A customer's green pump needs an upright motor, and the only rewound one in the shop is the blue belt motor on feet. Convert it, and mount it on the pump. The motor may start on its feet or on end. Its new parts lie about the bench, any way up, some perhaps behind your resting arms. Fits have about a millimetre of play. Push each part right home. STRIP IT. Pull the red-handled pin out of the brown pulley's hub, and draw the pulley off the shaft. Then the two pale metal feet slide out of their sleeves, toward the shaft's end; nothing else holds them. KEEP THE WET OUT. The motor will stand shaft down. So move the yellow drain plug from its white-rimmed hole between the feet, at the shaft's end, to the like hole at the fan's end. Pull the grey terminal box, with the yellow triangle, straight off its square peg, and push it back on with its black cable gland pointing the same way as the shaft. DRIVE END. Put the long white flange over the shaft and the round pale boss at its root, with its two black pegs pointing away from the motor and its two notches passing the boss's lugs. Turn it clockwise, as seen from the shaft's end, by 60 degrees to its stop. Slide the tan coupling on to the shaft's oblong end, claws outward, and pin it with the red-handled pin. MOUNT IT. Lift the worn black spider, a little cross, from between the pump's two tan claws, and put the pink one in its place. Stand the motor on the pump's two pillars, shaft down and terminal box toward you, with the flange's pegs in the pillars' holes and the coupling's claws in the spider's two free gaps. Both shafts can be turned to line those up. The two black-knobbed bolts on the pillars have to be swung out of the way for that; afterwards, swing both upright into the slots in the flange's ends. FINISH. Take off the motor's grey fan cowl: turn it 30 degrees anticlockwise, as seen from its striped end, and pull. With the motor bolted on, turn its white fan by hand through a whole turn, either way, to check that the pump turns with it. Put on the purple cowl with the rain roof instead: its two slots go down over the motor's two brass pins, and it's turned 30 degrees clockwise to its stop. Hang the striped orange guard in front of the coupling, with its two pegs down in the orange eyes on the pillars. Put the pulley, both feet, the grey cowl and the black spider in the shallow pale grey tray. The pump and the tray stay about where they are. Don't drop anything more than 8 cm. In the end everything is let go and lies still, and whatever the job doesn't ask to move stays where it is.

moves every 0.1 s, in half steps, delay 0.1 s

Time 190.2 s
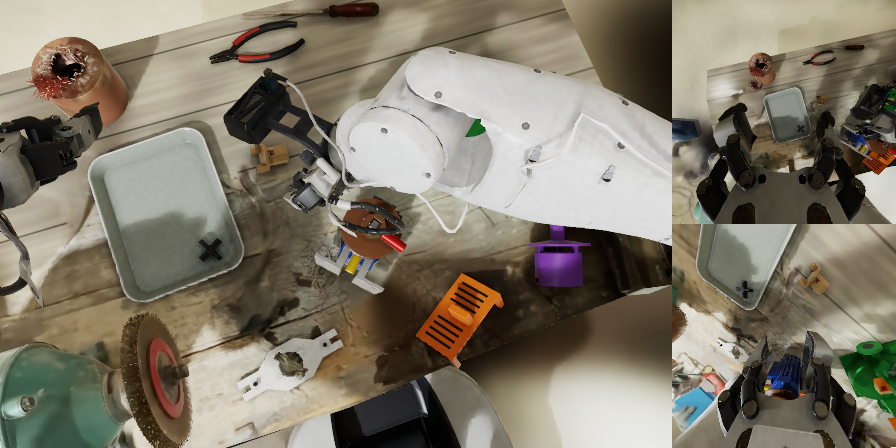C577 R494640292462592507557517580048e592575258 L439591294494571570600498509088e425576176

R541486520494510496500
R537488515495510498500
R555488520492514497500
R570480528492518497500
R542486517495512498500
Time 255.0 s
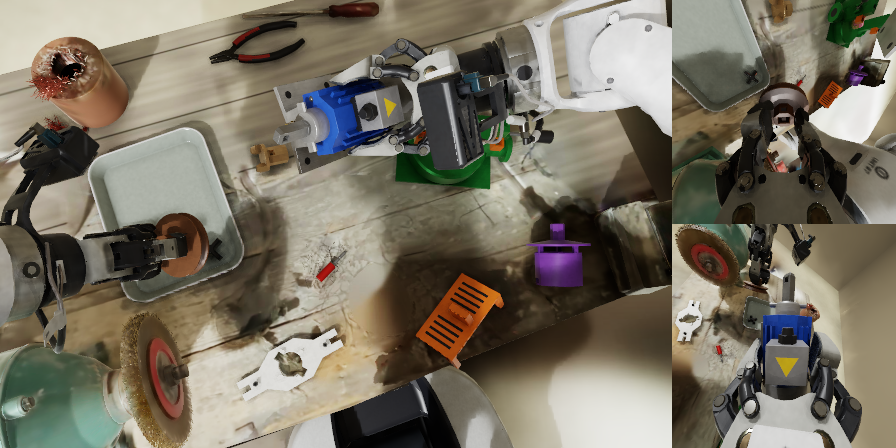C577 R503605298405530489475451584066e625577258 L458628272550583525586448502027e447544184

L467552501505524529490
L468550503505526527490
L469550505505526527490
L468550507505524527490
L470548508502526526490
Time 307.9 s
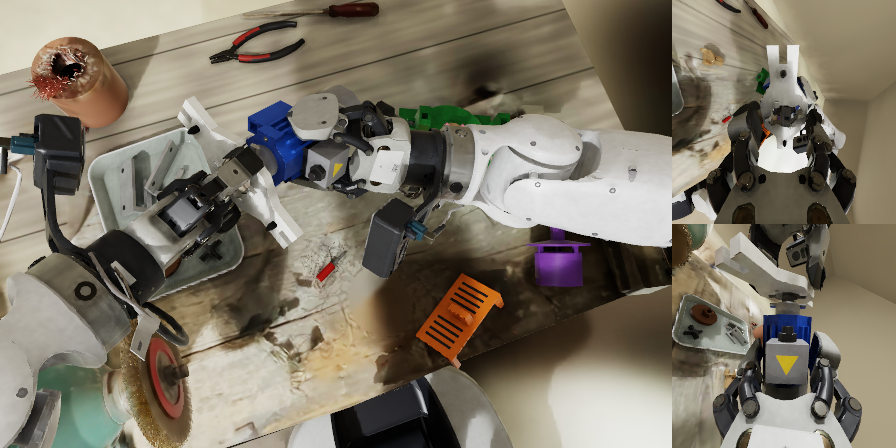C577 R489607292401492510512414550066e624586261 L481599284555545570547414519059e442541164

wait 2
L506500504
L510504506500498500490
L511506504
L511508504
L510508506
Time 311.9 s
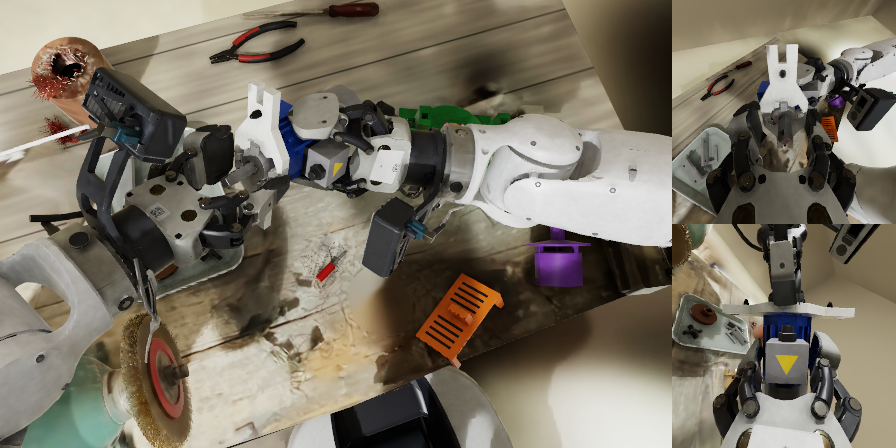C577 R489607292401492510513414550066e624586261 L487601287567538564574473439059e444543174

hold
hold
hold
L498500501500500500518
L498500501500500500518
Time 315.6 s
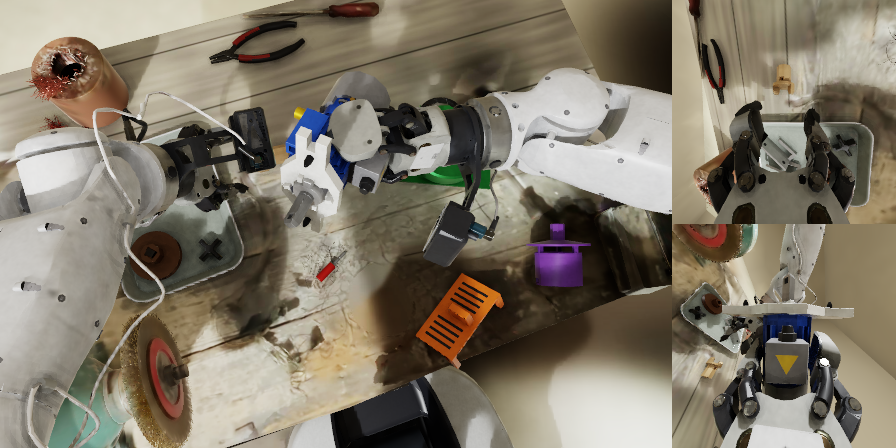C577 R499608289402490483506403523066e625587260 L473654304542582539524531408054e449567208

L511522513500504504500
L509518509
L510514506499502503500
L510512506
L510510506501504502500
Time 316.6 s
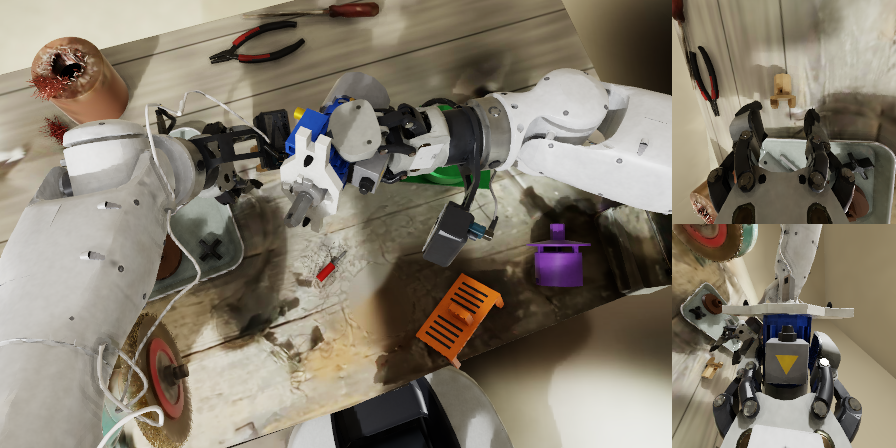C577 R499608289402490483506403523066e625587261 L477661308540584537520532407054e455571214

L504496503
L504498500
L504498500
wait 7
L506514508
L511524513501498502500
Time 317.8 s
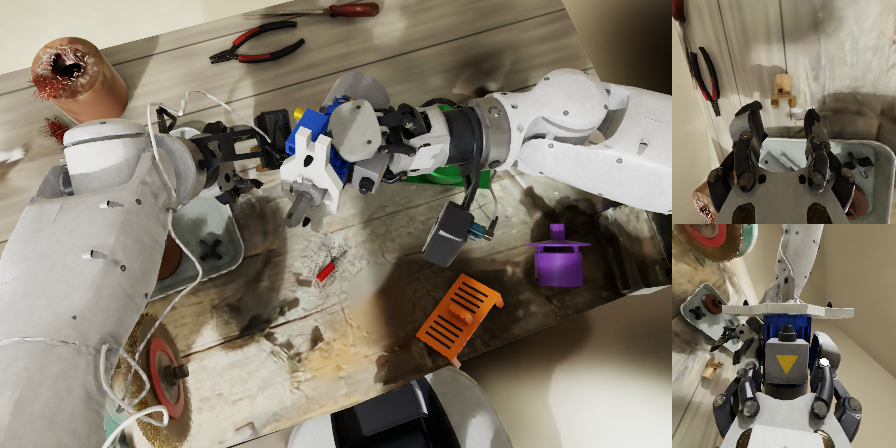C577 R499608289402490483506403523066e625587261 L477661308539584537519532407054e456571214

L514528511
L511522508498498501500
L506518508
L505516506
L505514506500498500500
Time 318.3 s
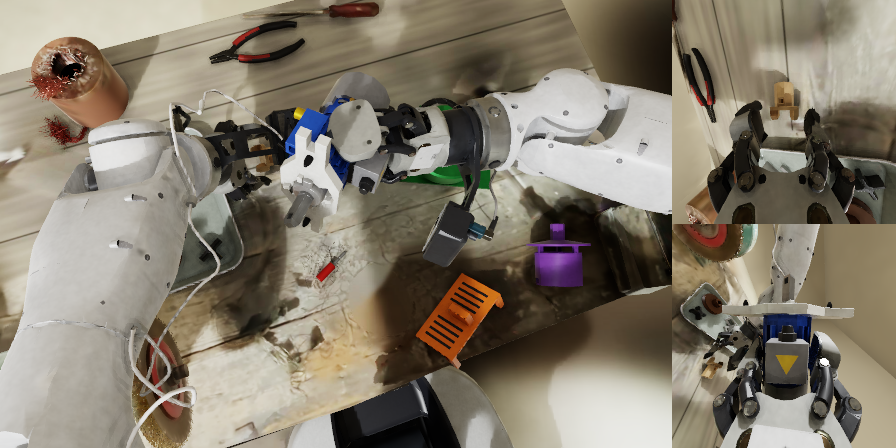C577 R499608289402490483506403523066e625587261 L480666311538584538520532407054e459574217

L504514504
L504512504
L504512504
L502508504500498500460
L501504502498498501460
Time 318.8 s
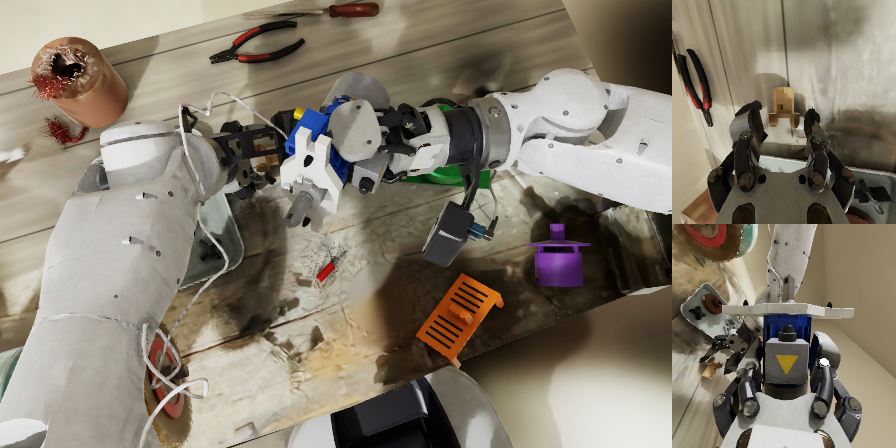C577 R499608289402490483506403523066e625587261 L481668312538584538521532408049e459576218

L500502500498500501460
L500502500500500500460
L500502500500500500460
hold
hold
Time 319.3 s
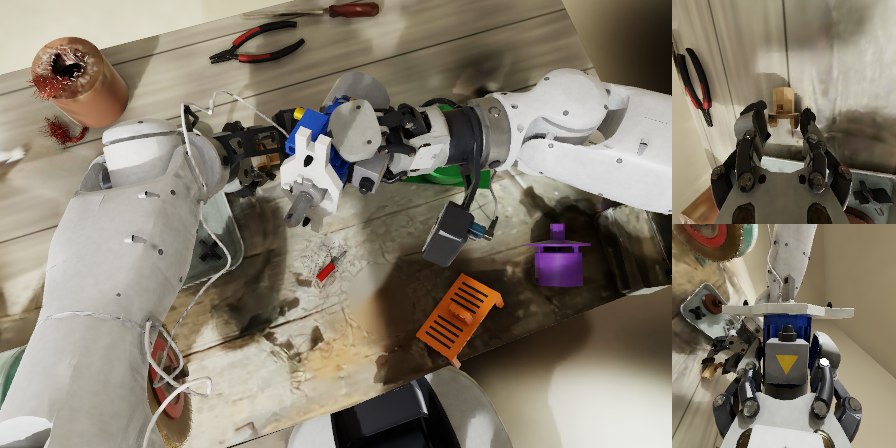C577 R499608289402490483506403523066e625587261 L481668312537585538521532408044e459576217

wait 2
L489466487499494494490
L479430475496486487490
L462426465495478480490
L460448455495474476490
L472480467495484485490
L473478469493484486490
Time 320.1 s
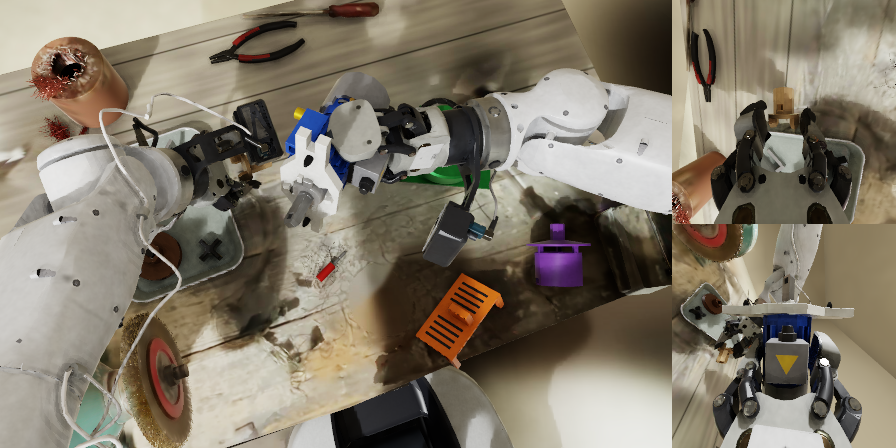C577 R499608289402490483506403523066e625587261 L475657304544581540539523411044e451567209

L472470458491478478490
L462458447487472475490
L471454443485474474490
L487442442484476477490
L493436441480474479490
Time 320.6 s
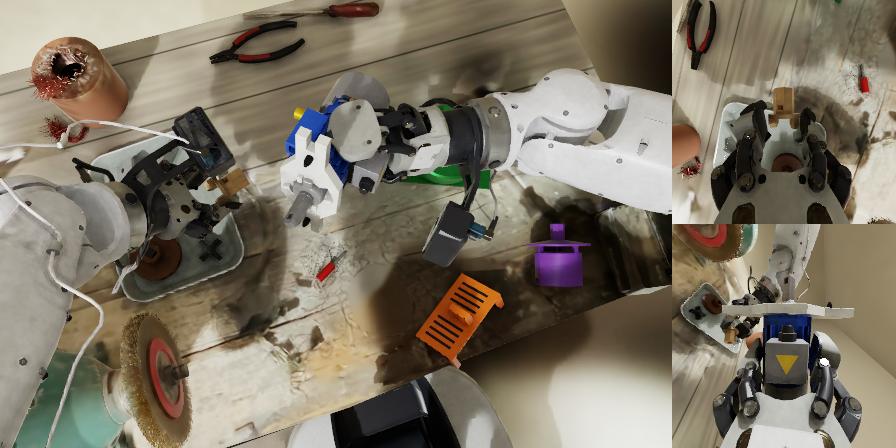C577 R499608289402490483506403523066e625587261 L469648293551576540559503420044e444561198

L507424438479476479490
L512420438478478482490
L522414437475478486490
L529410436473478487490
L535406436474480488490e516448429
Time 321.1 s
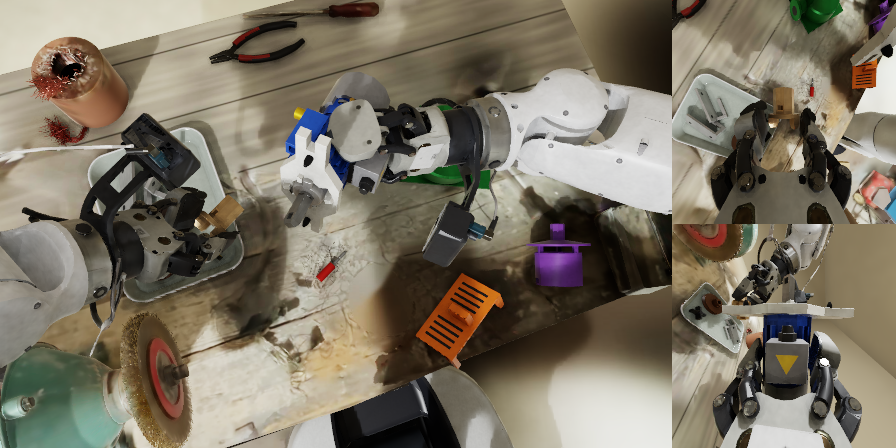C577 R499608289402490483506403523066e625587261 L472629277556575535574474438044e445546184

L533408436474478488490e506462423
L540404437475478486490
L539404436474478488490
L539410445473478491490
L541414453473480491490
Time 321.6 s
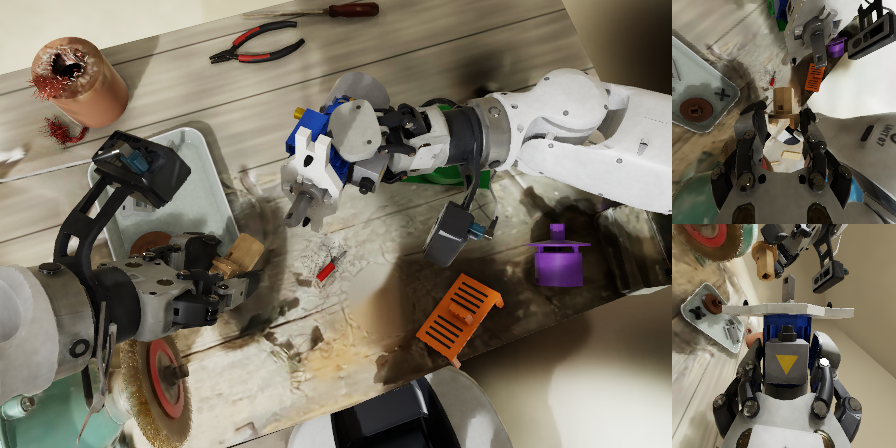C577 R499608289402490483506403523066e625587261 L481607262559576527580451465044e450536168

L532452484487488496490
L519486511
L512502519
L508502516
L507502514
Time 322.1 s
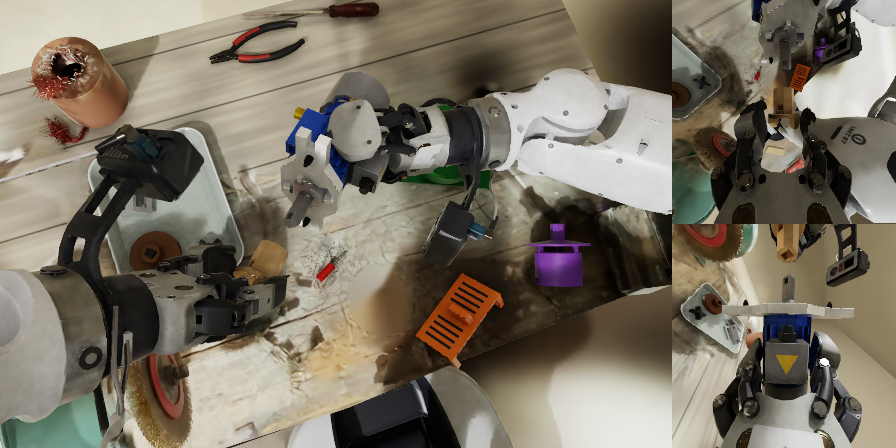C577 R499608289402490483506403523066e625587261 L487600260559577525581446475044e455532165

L507502514
L507502514
L507500514497498499490
L505500511
L502500504
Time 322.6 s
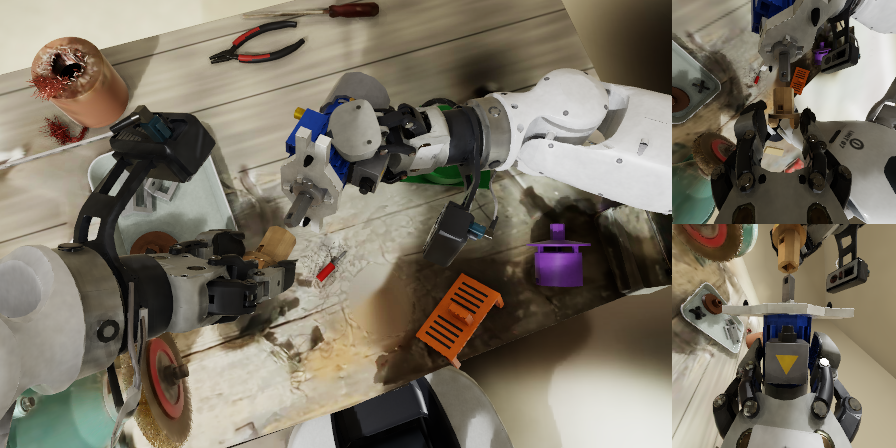C577 R499608289402490483506403523066e625587261 L489600263559577524581446476044e455532169

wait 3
L503500505
L507500510
L507502510
L505502511
L504502513
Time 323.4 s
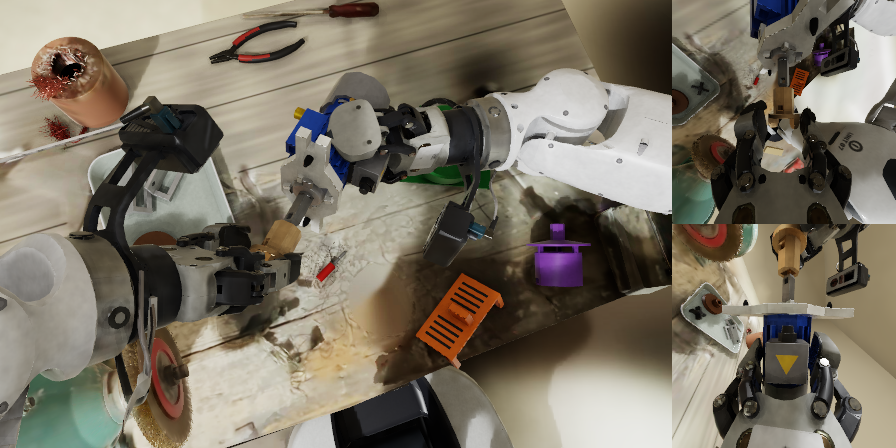C577 R499608289402490483506403523066e625587261 L490600264559577524581446476044e456532171

L504502513
L504502507
L502500504
hold
hold
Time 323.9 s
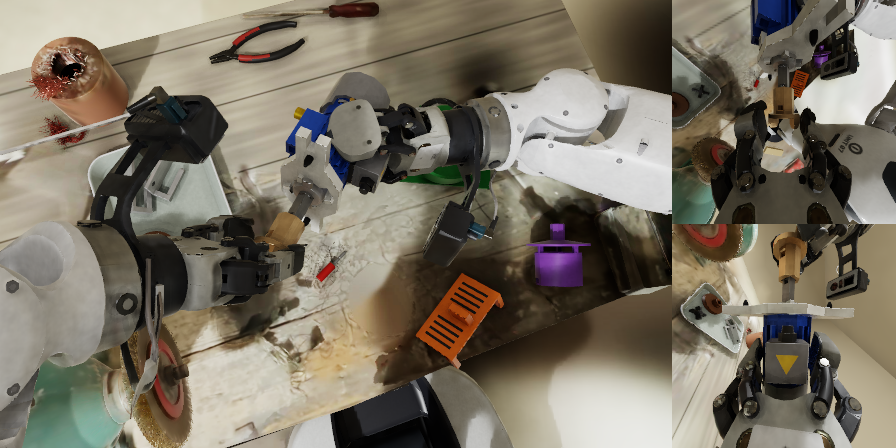C577 R499608289402490483506403523066e625587261 L491601266559577524581446476044e457533172

L505504511
L509506518
L510506520
L509506518499498498490
L507504514
L506504513
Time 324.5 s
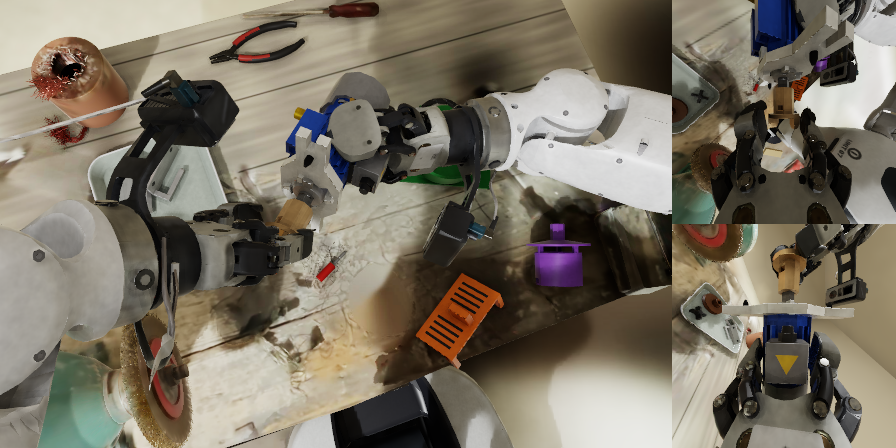C577 R499608289402490483506403523066e625587261 L493602270559577524580445477044e458533176

L506504513
L507504514
L505504511
L503502505
hold
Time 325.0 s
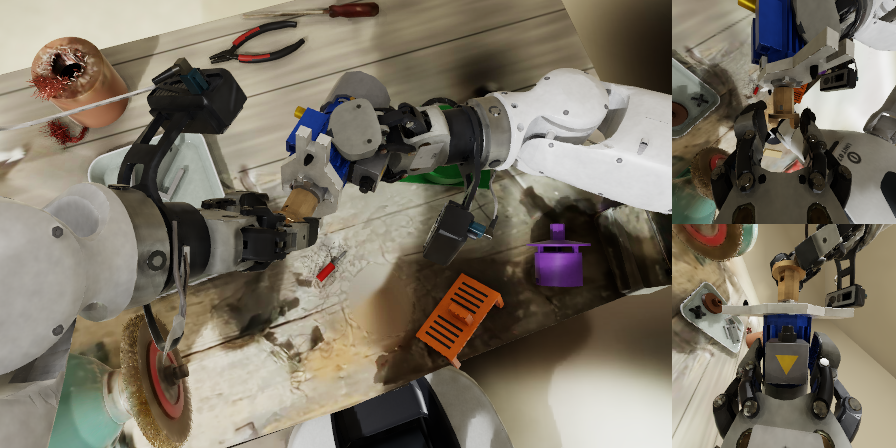C577 R499608289402490483506403523066e625587261 L494603272559577524581445477044e458534179

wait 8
L501500502495498485490
L502500504488494472490
L502500504487492469490
L503500501487492469490
R498498496 L503500501485492470490
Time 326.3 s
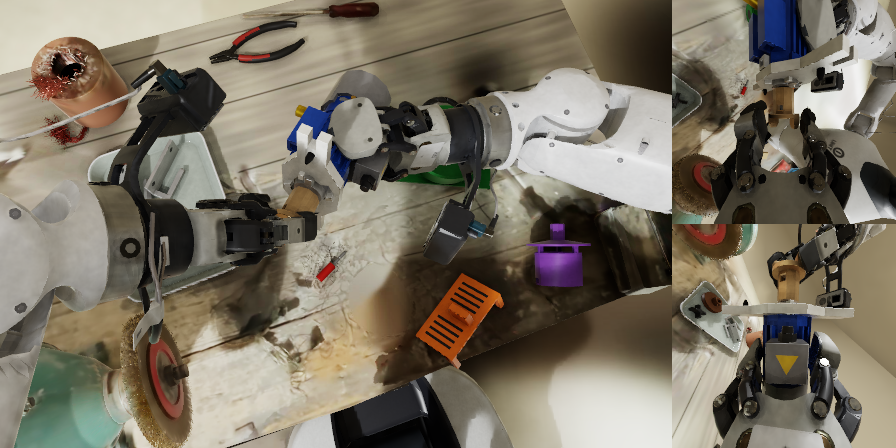C577 R500608289402490483506403523066e625587261 L494602273571567522570431485044e453538181

R498498496 L503500501486492471490
R498498496 L503500501487492470490
R499498494 L502500499487492469490
R499498494 L502500499485492470490
R497498495 L502500499486492471490
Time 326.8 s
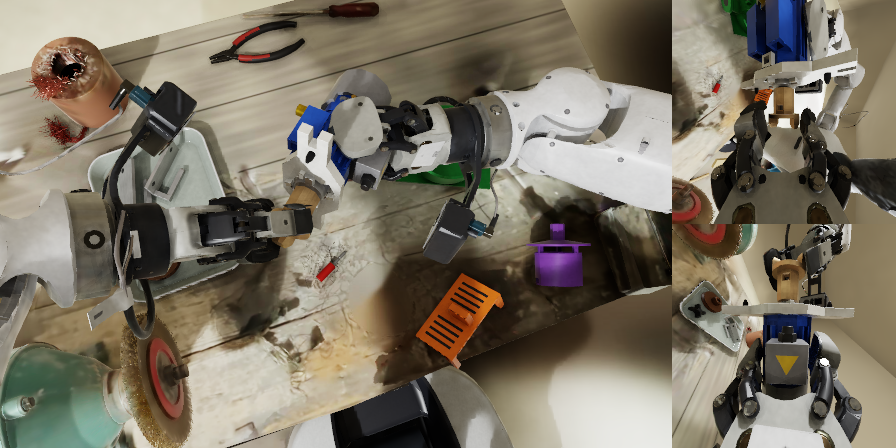C577 R500608290402490484506403523066e625587260 L494602273585549520550413500044e446546184

R497498495 L500500500486492471490
R497498495 L500500500486492471490
R497498495 L502502499492494484490
R497498495 L502502499497498495490
R497498495
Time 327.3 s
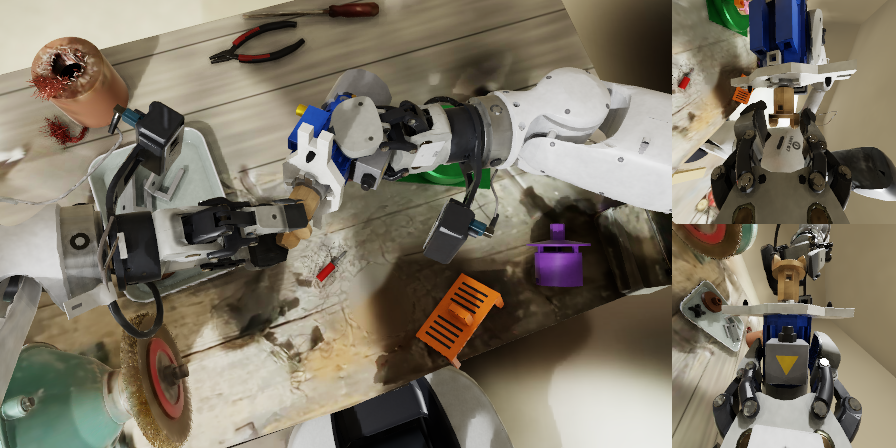C577 R500608290402490484506403523066e626587260 L494602273592533521531406512044e441551185

R496498493
R496498493
R496498493
R496498493
R496498493
R496498493
R496498493
R496498493
R496498493
R496498493
R496498493 L499500498500500500515
R496498493 L499500498500500500515
R496498493 L499500498500500500513
R503500505
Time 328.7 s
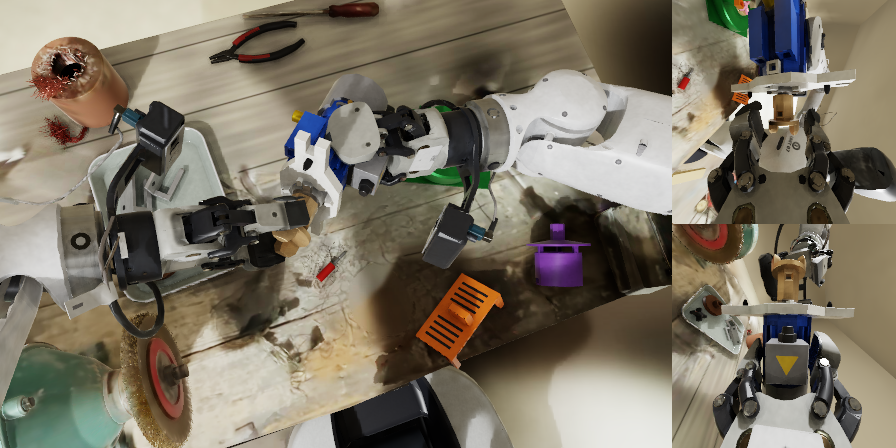C577 R499608288402490482506403523066e625587261 L494602273592533522531406512056e441551184

R504500507
R504500507
R504500507
R503500505 L472492489501502502500
R503500505 L445482480502502504500
R502500504 L432476485504498504500
R502502504 L460494478510504515500
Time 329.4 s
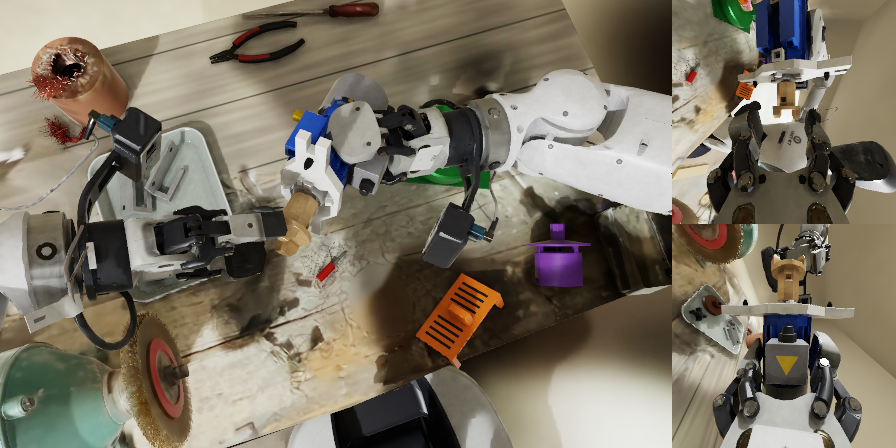C577 R499608288402490482506403523066e625587261 L488600270592534520533406511057e439551182

R502502504 L486514467514510529500
L505520462516514532500
L512520462515514530500e507476465
R495502516496510496490 L515522463515516530473e508478467
R489502528494518492490 L517520462514516529473
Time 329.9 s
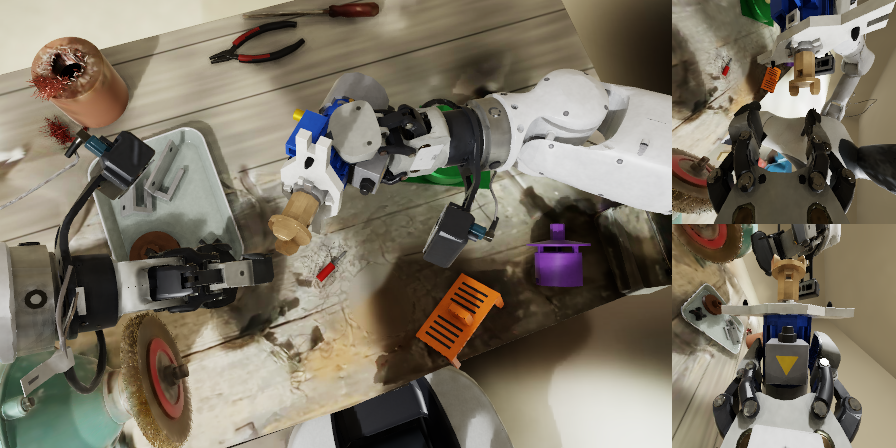C577 R499608289402490484506403524066e625586260 L486605262582554517556417495052e441546174

R487498527494518492490 L518524464515518530482
R487498522492516493490 L518530464515518530500
R486500525491518491490 L519536466514518529500
R485500523493518490490 L520540468513518530500
R485498523494518492490 L521550471513516531500
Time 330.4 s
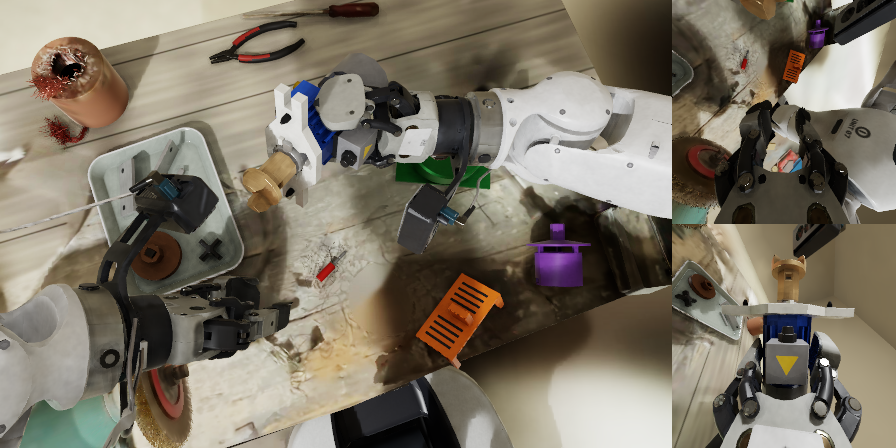C577 R496608297400497502503404529066e626584260 L489613253567573514573437475030e445540168

R485500523493518495490 L523556475515516530500
R484500521493516495490 L525562479516514528500
R485498519495514494490 L526566485515512526500
R487494511497510495490 L521550487510508520500
R489494510496508497490 L521550492511508517500
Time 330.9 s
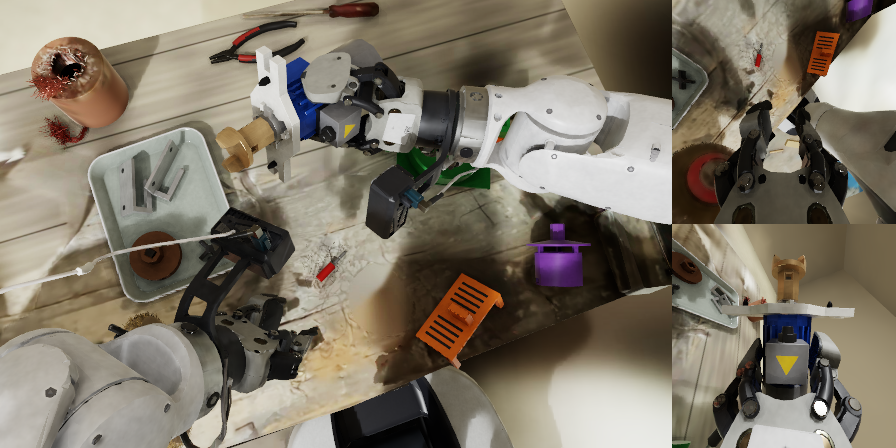C577 R493609304402504518503406534066e624581260 L495628249549585519583462459030e452534168

R488496513496510497490 L520560499513506518500
R487498515496512496490 L524568495512506519500
R492496506498506496490 L523570497512506519500
R496494496 L523572502512508519500
R498496496 L523576502511508517500
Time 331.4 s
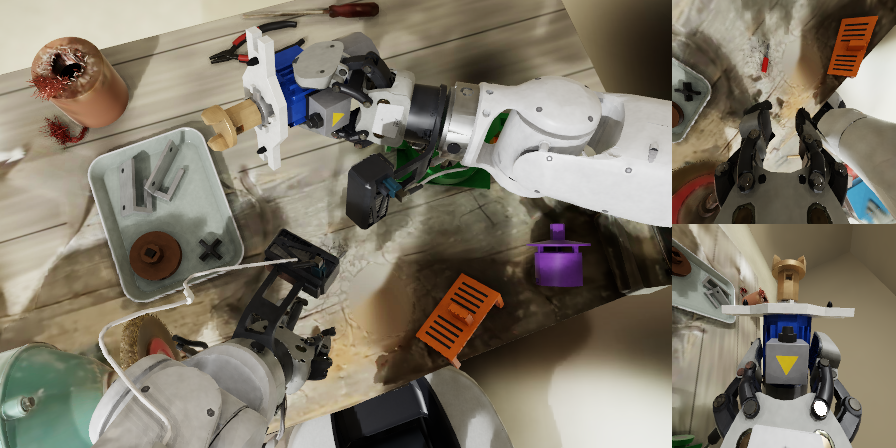C577 R492608307404507526503407537066e622580260 L499643250535589529585482451030e458533174

L516548496505506511500
L512546505503508510500e528508546
L508556525509512513500
L508564525508512516500
L507544514503508510500
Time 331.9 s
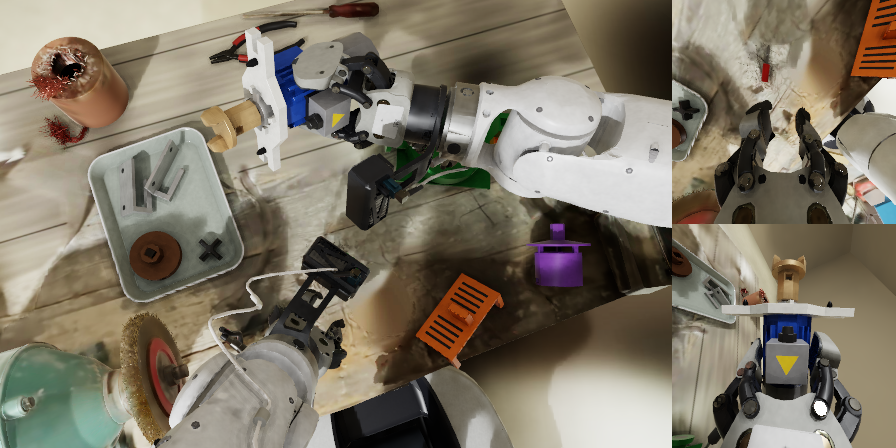C577 R492608307404507525503407537066e622580260 L502657253526590534583497444030e464535187

L499522521499510503500
L489512532500510500500
L486510534500508500500
L488510526497508499500
L490508521498506501500
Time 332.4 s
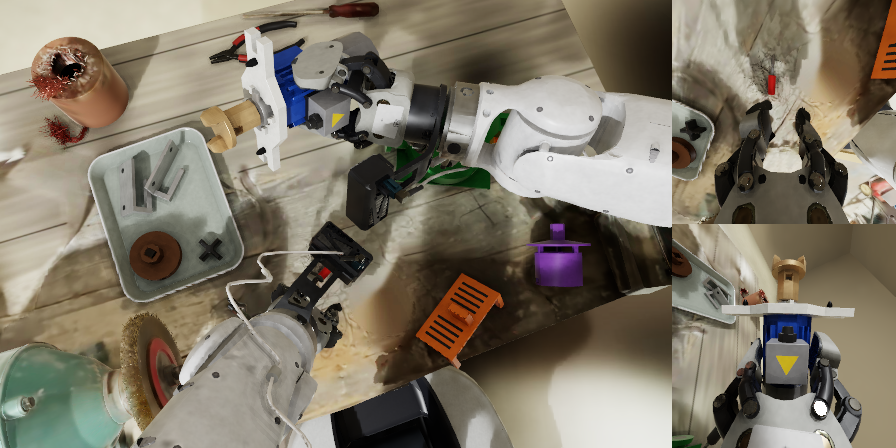C577 R491608307403507525503407537066e622580260 L502662259528590532578499437030e466539195

L490506516498504501500
L493506513498506501500
L494506514
L494506514500504500500
L495506512
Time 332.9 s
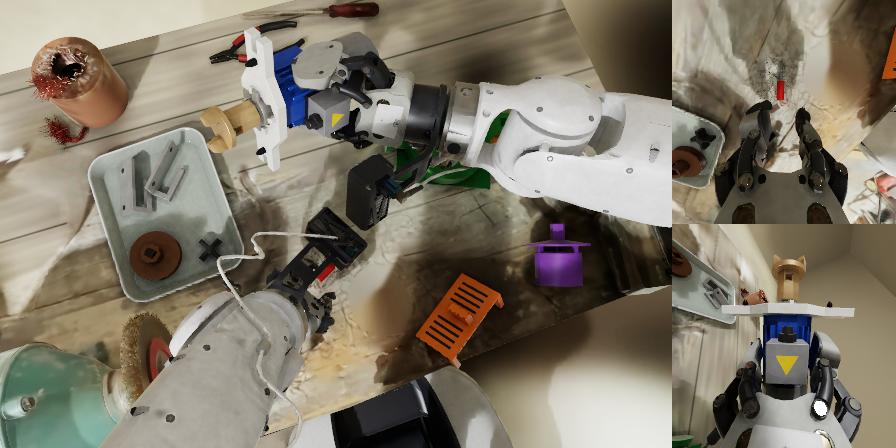C577 R491608307403507525503407537066e622580260 L500663263529591530575499433030e465541197

L496504509500502500500
L498502505
hold
hold
hold
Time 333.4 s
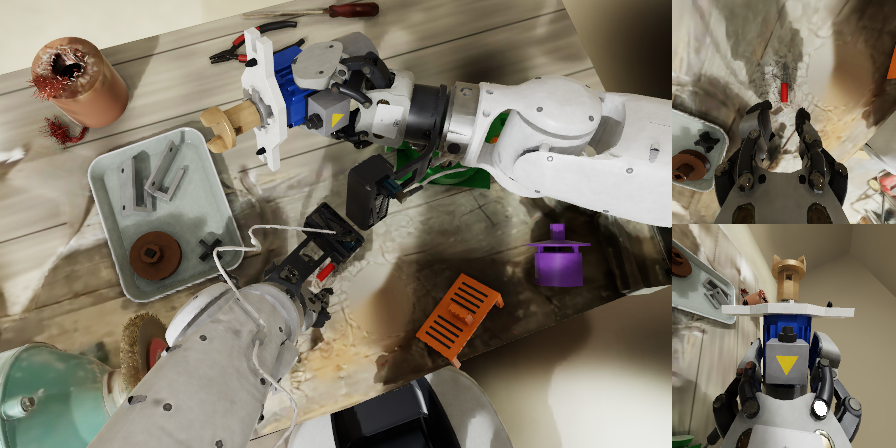C577 R491608307403507525503407537066e622580260 L499663265529591530574499432030e465542199

hold
L504514503498502501500
L508524507
L511526508500504500500
L507514505
L504512504
L505512506
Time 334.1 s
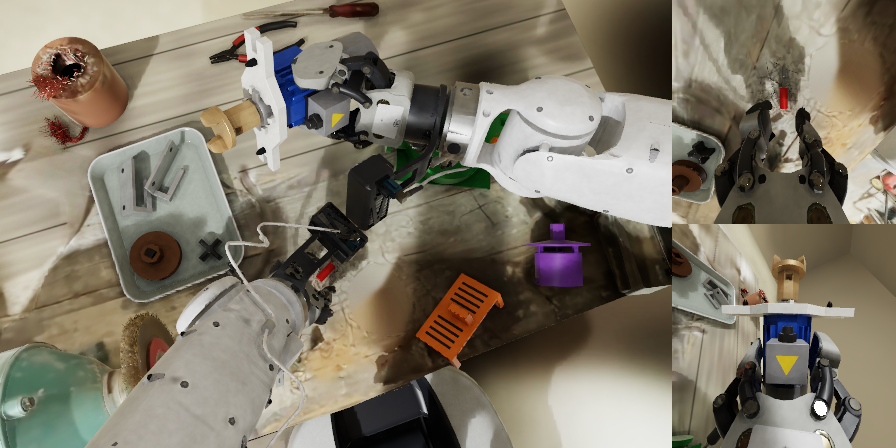C577 R491608307403507525503407537066e622580260 L501668266530591529572499431030e466545202

L506514504
L506512504500502500500
L504508504
L504508504
L504508504
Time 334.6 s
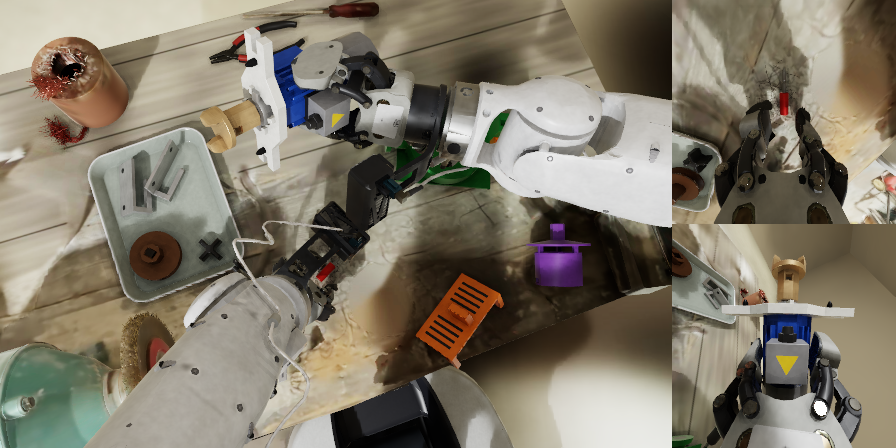C577 R491608307403507525503407537066e622580260 L501671267530591529572499430030e466547205

L504506503500500500469
L503502501500500500469
L503500501500500500482
L503500501500500500490
L501500502500500500490
